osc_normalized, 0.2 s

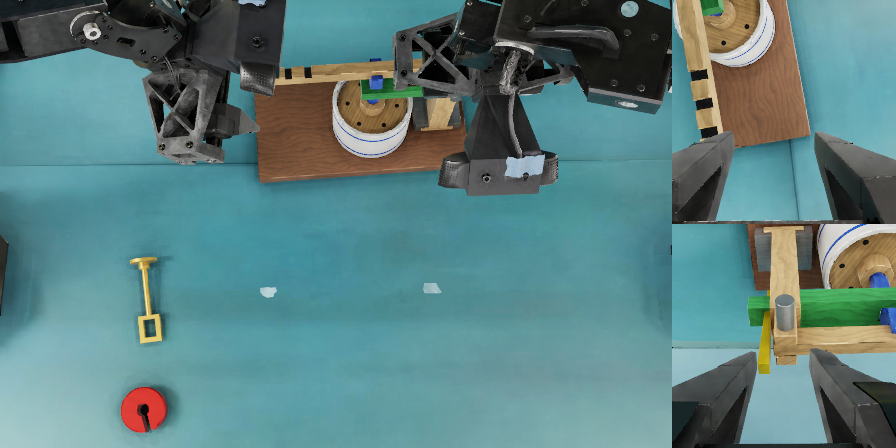R 173 -119 196, 29 2 -96, -4 100 1, 25. L 140 81 201, 4 -48 -88, -99 9 -10, 43. Camera -157 4 837, 27 0 -96, 0 -100 0

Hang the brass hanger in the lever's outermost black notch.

[0.001, -0.001, -0.007, 0.000, 0.000, 0.000, 0.21, -0.290, 0.169, -0.044, 0.195, -0.145, -0.307, -0.35]
